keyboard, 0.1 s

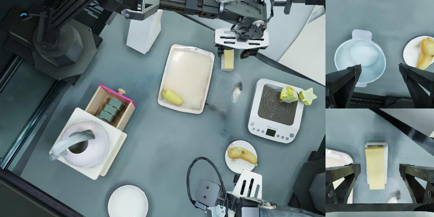R 217 729 310, 0 100 0, 100 0 -8, 60. L 181 653 -118, 1 100 1, 31 -1 95, 61. Camera 766, -1 98 18, 100 1 0

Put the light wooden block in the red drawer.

-
